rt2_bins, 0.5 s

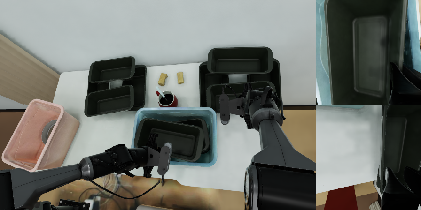R 404 -328 180, 29 1 -96, 96 3 29, 23. L 231 -42 177, 18 -33 -93, -95 17 -25, 7. Camera 145 -218 880, 35 27 -90, 7 -96 -26

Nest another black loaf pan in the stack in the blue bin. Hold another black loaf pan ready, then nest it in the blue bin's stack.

0 129 127 129 129 127 128 198 128 127 128 128 129 129 255
